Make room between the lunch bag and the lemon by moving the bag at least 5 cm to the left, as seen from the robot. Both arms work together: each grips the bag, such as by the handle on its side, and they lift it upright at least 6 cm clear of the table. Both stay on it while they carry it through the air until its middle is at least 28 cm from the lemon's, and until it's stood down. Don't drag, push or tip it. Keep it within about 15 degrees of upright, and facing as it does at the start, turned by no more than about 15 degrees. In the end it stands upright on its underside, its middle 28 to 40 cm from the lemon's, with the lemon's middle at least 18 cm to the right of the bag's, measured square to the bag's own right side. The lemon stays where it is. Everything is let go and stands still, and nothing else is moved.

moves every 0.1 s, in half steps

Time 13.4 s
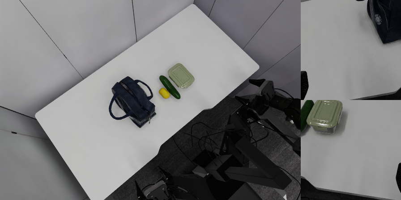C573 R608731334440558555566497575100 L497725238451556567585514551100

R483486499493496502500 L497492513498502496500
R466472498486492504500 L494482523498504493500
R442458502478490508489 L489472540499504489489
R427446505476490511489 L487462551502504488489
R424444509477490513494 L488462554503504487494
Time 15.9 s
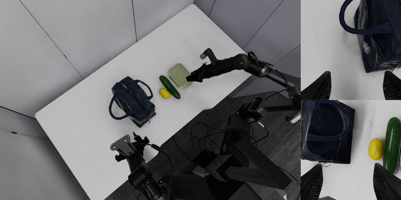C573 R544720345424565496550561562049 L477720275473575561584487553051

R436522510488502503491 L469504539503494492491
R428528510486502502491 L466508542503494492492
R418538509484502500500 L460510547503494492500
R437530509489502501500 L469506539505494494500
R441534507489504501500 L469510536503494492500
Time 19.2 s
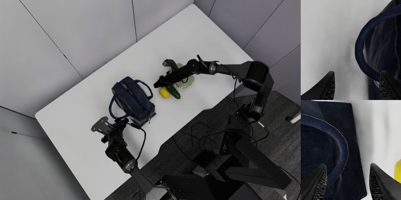C573 R508753346428567483559573535041 L457737294481581555573475563043

R496500502 L494496508
L495496506
L497496508
L495496506
L495496506
L495496506
L495496506
L497496508
L496496505
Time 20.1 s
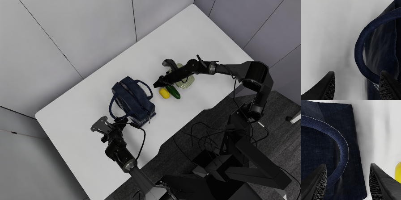C573 R507753346428567483559573535041 L457737295480581555573474564043

L498498503
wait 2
R487508494498502499500 L495512516
R472518490 L490526528
R461528484 L487538538
R458534485 L488544544
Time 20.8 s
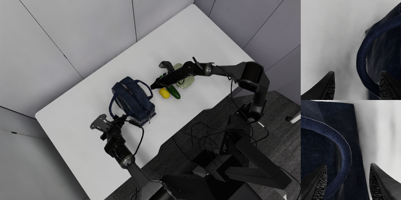C573 R504755344428567483559572536041 L455741298480581555571474565043

R459534488 L491544544
R459532490 L490542541
R465528493497502500493 L493536535500502503492
R471522495497502500493 L494530531500502503492
R481516495498500499492 L497520523502502501492
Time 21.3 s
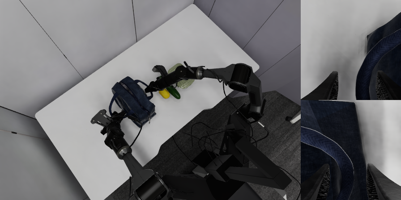C573 R495763342428567483560573534033 L452750305480581555571474565035

R487510497500500500495 L499512517502504501495
R493504499 L501506511
R497504500 L504502508
R500502500500500500470 L503500505500502503469
R500500500500500500470 L503498505500502503469
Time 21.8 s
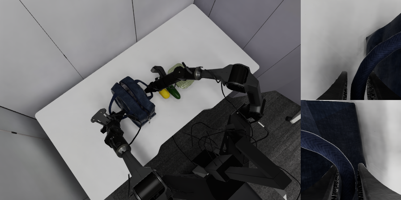C573 R494764342428567483560573533014 L452752307480581556572474564015

R500498500500500500485 L505498504500502500484
R501500498503498500487 L502500501500500500488
R501500498503498500487 L500500500500498500488
R501500498503496500487 L502498501500498500488
R501484498 L502484501
R501470498 L502470501
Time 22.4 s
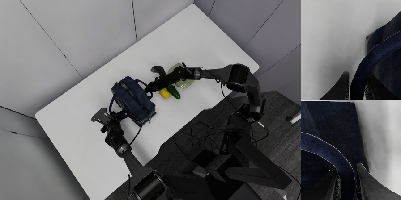C573 R493763342428567483560573532013 L452751307480581555573475563013

R502440497 L500440500
R501412496 L502414497
R497392488 L499400489
R493388479 L496398479
R491406470 L489414468
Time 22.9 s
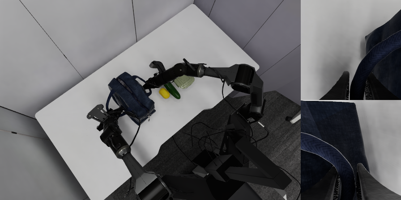C573 R491748341428567483560573532013 L451736307480581556574475563013

R489424466 L486430463
R496452473 L491456473
R502470484 L495474483
R506482492 L499484492
R507482495 L499488494
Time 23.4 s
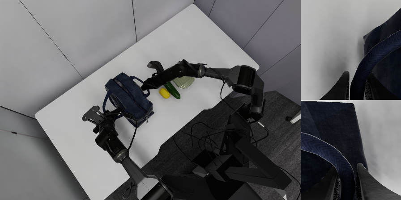C573 R490743338428568483561573532013 L450730304481581555573475563013

R507482495 L499488494
R507482495 L499488494
R505482494 L499488494
R507482495 L499488494
R505482497 L499488494
R505482497 L498492496
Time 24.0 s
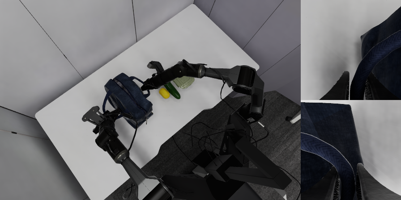C573 R490743338429568482561572532013 L450729303480581555573475563013

R505482497 L498496499
R504482498
R505482497
R504482498
R504482498
R499482489 L493498492
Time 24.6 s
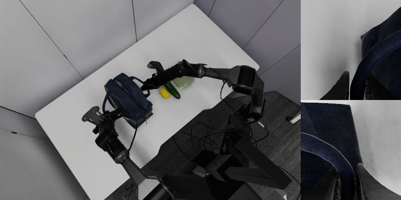C573 R490743337429568482561573532013 L450729303480581555573475563013

R493482479 L488498483
R483482461 L476498463
R471484446 L467498451
R462490432 L460502438
R459496424 L457504432
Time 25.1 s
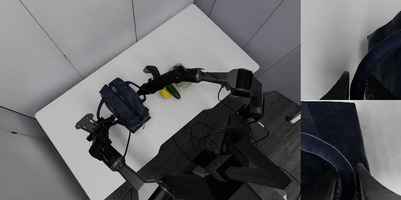C573 R484740329428567482560573532013 L443728293479581555574476563013

R469498437 L467506445
R467496438 L467506445
R463494434504498501490 L464504443
R463500434 L464510443
R469506439 L470516448
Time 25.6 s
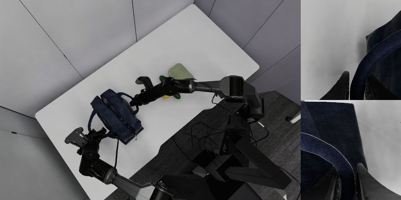C573 R477741317428567482560573532013 L436728282479581555574476563013

R478522454 L477532464
R482534465 L483548473504500495490
R489552476 L488570486502500494490
R491564485 L491586493
R497574495506498502490 L496594499
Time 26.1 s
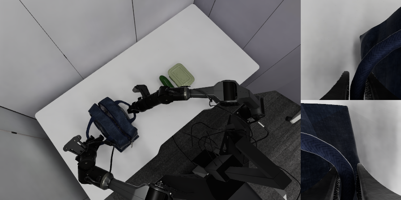C573 R473751310429568483561572532013 L433737275480580556573475563013

R500580497506498502490 L499596502
R500572497506498502490 L500586503
R498560499506496502490 L500576503
R498538499505496504490 L500556503
R501522498505496504490 L502540504
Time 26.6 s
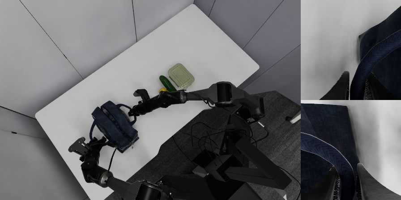C573 R473764310428567483561573532013 L433749275480580556574474563013

R503510500506496502490 L503526502
R504510501506496499490 L502520501
R504510501507496498525 L503518502501498496527
R504510501507496498525 L503518502501498496527
R504508501507496498519 L504518501500500497520
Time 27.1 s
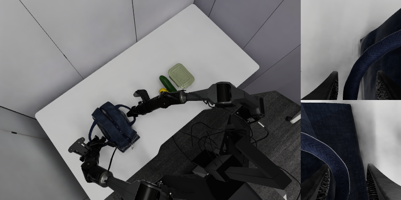C573 R473764310428567483560573533035 L432750275479580557572473564036

R504504501 L507518501
R503502502 L509520502
R503502502 L510520500
R503502502 L510520500
R515488504 L513504493
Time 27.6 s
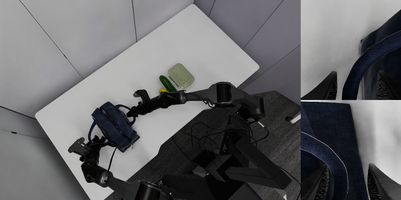C573 R473765310428568483560572534037 L431750275479580557572473564038

R525476507 L515490484
R543458511 L521468471500506497500
R554440515 L528452461498508499500
R557436515 L531448461498510499500
R555442518 L531452464497510498500
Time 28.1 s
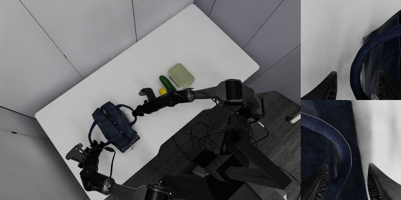C573 R481757310429568483560572536037 L433741268477579557570473566038

R542456518 L526468474497510498500
R532470515 L522482482497510498500
R520482511 L518494494497510500500
R514490508 L516502500497510500500
R509492507 L513504503497508500500
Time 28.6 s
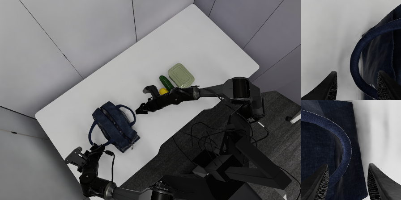C573 R485753311428568483559572536037 L434737265478579557570473566038

R509492507 L513506503498508499500
R509492507 L512506502498508499500
R508492509 L513506503497510500500
R507492508 L513506503497510500500
R507492508 L513506503497510500500
R507492508 L513506503498510499500
R507490508 L512508504498510499500
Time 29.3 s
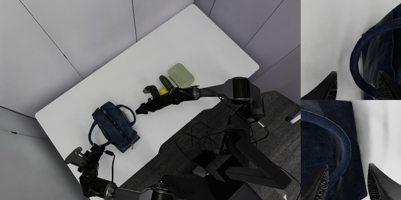C573 R485753311429568483560572536037 L435737265478580556570472566038

R507490508 L510506503498508499500
R508492506 L509506502499508502500
R506494505 L509506502499508502500
R506496505 L508506503499508502500
R506496505 L508506503498506499500
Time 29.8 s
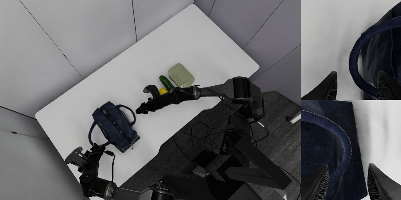C573 R486753311429568483560572536037 L435737265479580556570473565038

R506496505 L509506502498506499500
R506496505 L509506502498506499500
R505494507 L508506503500506500500
R503494505 L508506503500506500500
R503494505 L509506502497506500500
R503494505 L509506502498506499500
R503494505 L508506503500506500500
R503494505 L508506503500506500500
R505494504 L508506503498506499500
R505494504 L508506503498506499500
R505496504 L508506503500506500500
R505498504 L508506503500506500500
R505498504 L508506503500506500500
R505498504 L508506503498506499500
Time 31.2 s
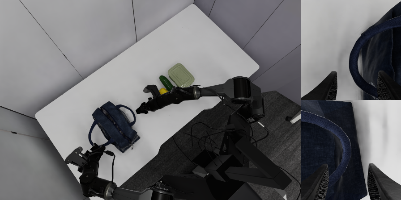C573 R486753311429568483560572536037 L435737265479580556571473565038

R505498504 L508506503498506499500
R505496504 L508506503
R503496502 L508506503500506500500
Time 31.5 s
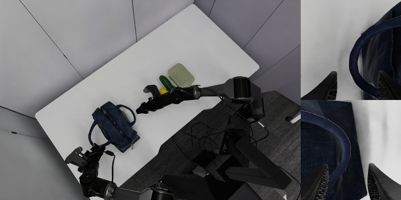C573 R486753311429568483560572536037 L435737265479580556571473565038

done
